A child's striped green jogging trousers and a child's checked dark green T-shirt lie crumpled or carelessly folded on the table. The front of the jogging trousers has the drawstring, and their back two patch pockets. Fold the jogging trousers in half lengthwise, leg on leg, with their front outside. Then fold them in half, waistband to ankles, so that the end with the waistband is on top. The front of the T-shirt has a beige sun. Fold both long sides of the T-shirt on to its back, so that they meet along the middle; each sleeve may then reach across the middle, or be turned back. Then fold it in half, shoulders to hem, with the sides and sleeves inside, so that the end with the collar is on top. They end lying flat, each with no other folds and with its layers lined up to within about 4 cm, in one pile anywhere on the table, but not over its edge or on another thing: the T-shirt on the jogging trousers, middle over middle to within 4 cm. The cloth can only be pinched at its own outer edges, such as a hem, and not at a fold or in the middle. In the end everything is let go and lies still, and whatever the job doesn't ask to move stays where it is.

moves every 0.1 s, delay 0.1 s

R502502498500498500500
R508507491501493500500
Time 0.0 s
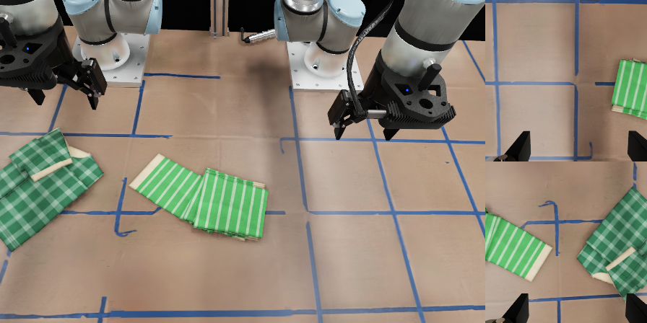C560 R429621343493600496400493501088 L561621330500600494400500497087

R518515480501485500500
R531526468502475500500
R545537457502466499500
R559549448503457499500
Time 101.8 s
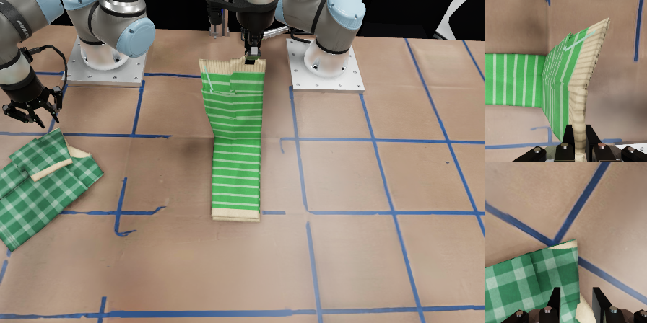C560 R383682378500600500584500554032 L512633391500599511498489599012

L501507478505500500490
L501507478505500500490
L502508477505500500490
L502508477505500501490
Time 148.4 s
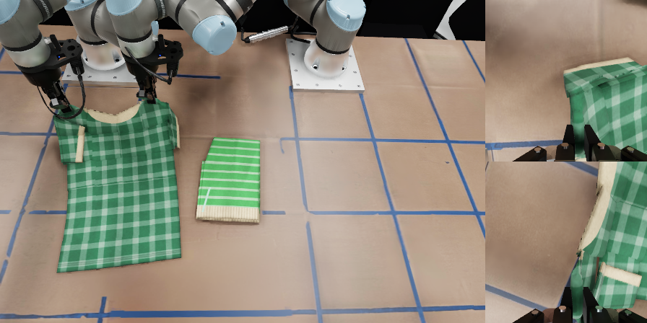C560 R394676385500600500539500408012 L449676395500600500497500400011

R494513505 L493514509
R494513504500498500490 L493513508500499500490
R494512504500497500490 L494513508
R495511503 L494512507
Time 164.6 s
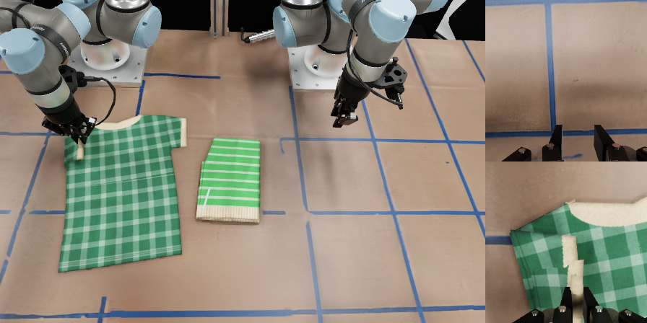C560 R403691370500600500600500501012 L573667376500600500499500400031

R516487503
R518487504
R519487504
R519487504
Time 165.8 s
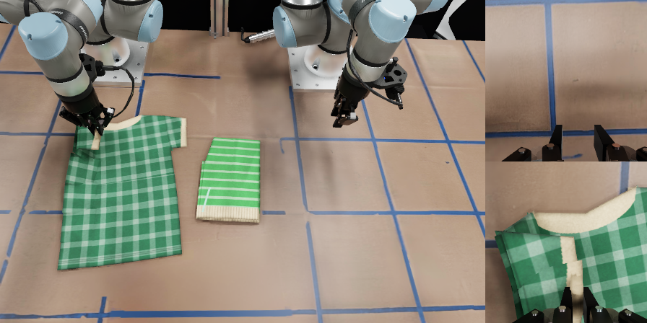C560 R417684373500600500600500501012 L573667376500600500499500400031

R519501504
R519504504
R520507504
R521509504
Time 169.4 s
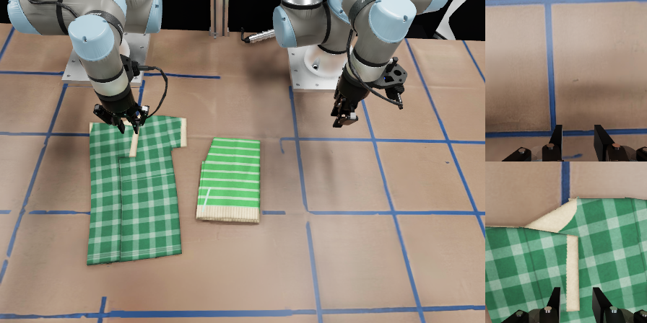C560 R435687376500600500600500501032 L573667376500600500499500400031

hold
R514497489500497500500
R548493468500490500500
R587492451500483500500
R600493449500481500500
R584496461500484500500
R558499476500489500500
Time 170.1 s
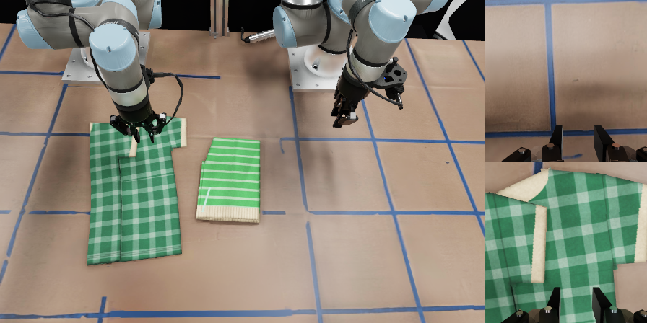C560 R450685366500600500599500512032 L573667376500600500499500400031

R534501488500494500500
R517501495
R508501498
R504501500
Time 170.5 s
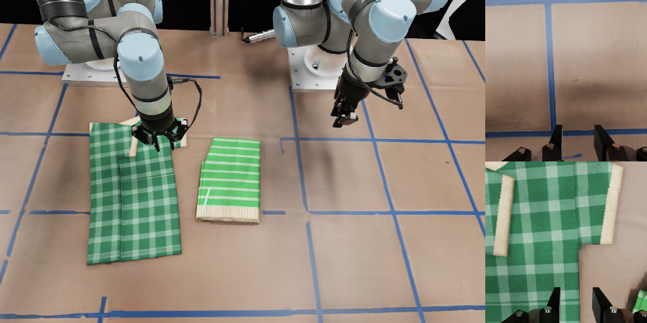C560 R461684362501600500598500519032 L573667376500600500499500400031

hold
hold
hold
hold
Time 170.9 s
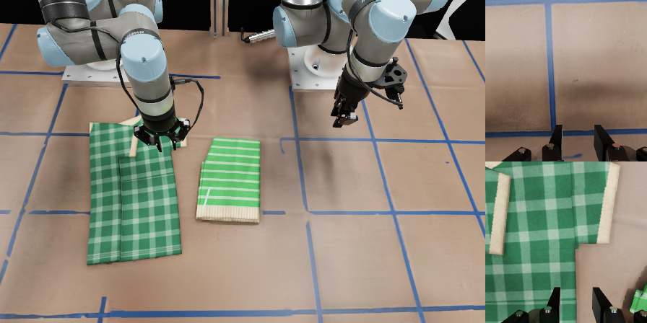C560 R462685362500600500598500519032 L573667376500600500499500400031

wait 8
R500506499
R500512499
R499518498
R499522498
R499524498
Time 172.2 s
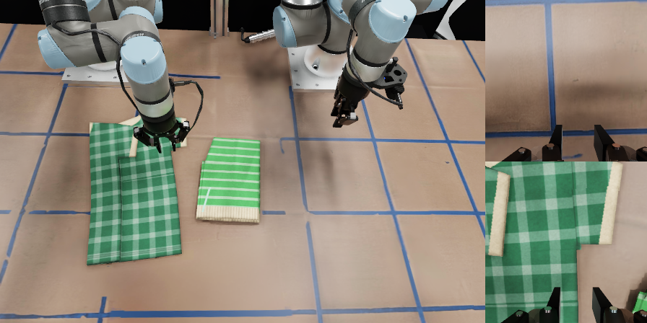C560 R462687362500600500598500519032 L573667376500600500499500400031

R499521499
R500522499
R500521500
R500521500
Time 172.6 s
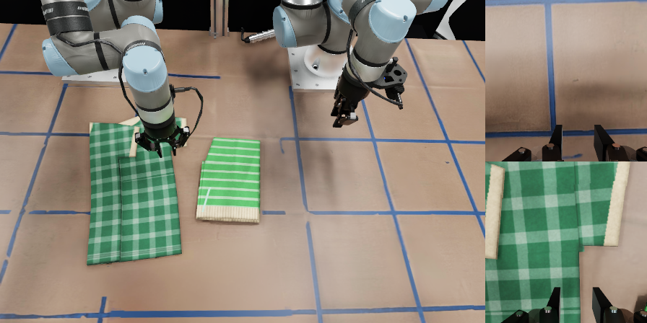C560 R461692361500600500598500519032 L573667376500600500499500400031

R500521500
R500520500
R500516500
R500514500
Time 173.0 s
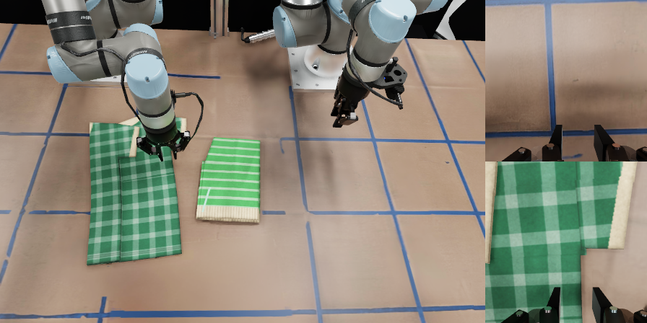C560 R461697361500600500598500519032 L573667376500600500499500400031

R500513500
R500510500500500500468
R500507500500500500468
R500504500500500500468
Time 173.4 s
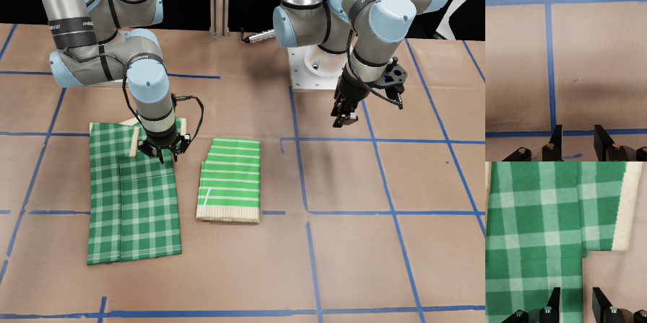C560 R461700361500600500598500519032 L573667376500600500499500400031

R500503500
R500502500501500500481
R500501501501500500488
R500501500501500500488
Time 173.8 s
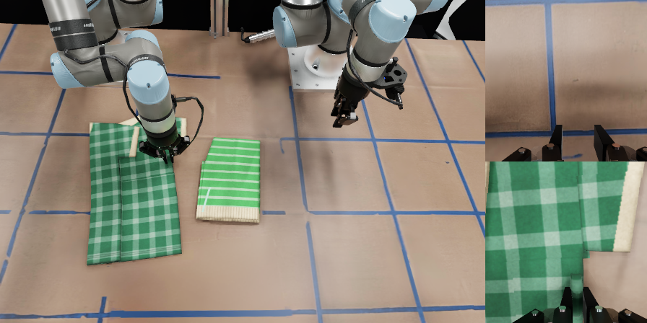C560 R461700361500600500598500519012 L573667376500600500499500400031

R500500500500500500488
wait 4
R499493500
R498488500
R496482500
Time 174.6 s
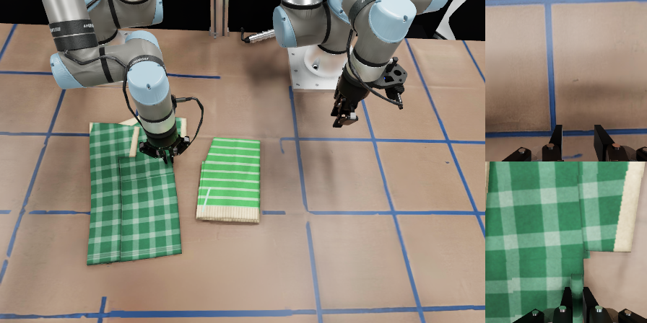C560 R461700361501600500598500519012 L573667376500600500499500400031

R495479500
R495479499
R496484499
R497489499
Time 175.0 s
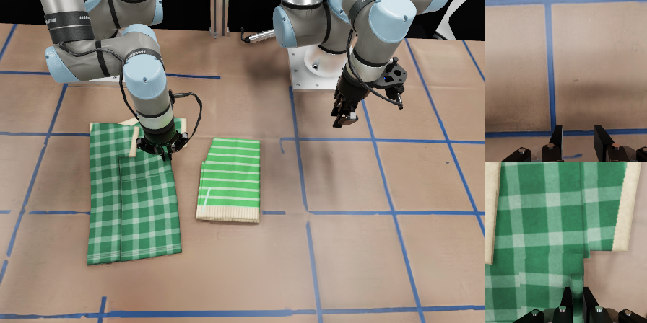C560 R460695361501600500598500519012 L573667376500600500499500400031

R498494499
R499497500
hold
hold
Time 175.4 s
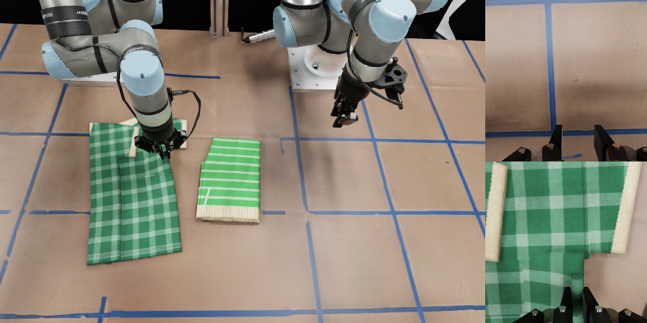C560 R460693361500600500598500519012 L573667376500600500499500400031

hold
R497496499
R493491498
R492489498
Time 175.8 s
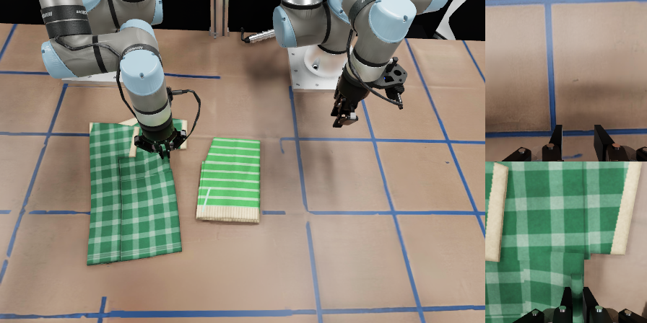C560 R459693361500600500598500519012 L573667376500600500499500400031

R489487498501500499490
R487486498501500498490
R485485497501500497490
R484484497501500496490
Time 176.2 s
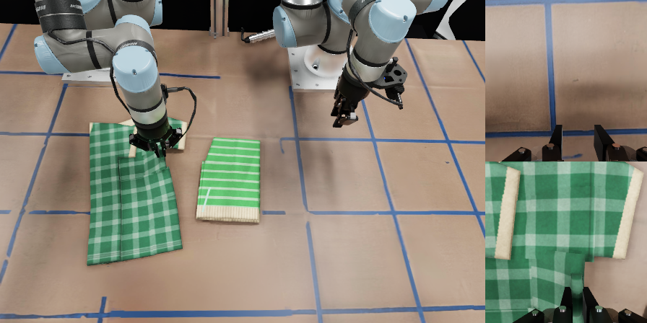C560 R457690361501600500598499519012 L573667376500600500499500400031

R486486497501500496490
R485488497501500493490
R484489497502500490490
R482490497502500487490
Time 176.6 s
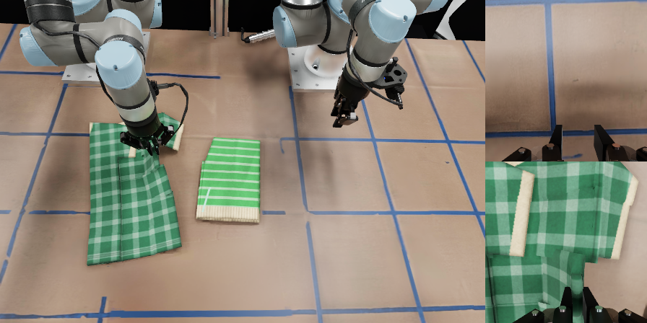C560 R453686360505600501598495519012 L573667376500600500499500400031

R484492498502500488490
R483494498503500487490
R482495498503500486490
R480496498503500484490
